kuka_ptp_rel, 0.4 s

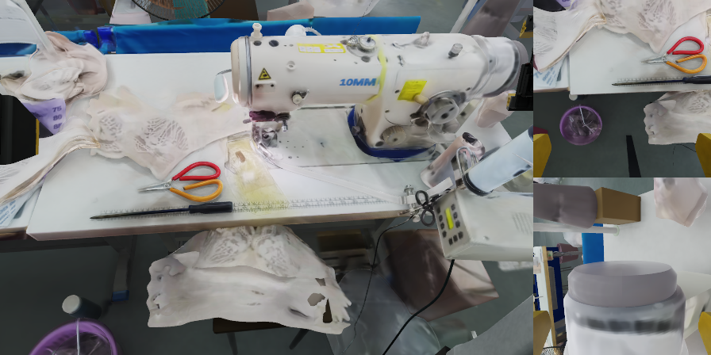R joints -34 112 102 -28 -9 70, 482 -514 228, 74 -29 -61, -64 1 -77, 94. L joints 12 77 98 -83 7 12, 278 267 307, 49 -2 -87, -3 -100 1, 94. Camera 53 2 554, 55 -9 -83, -9 -99 4

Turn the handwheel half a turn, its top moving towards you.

R: PTP_REL {A1 0.12, A2 0.08, A3 0.63, A4 -0.42, A5 0.08, A6 -0.02}
L: GRIP(94.0)
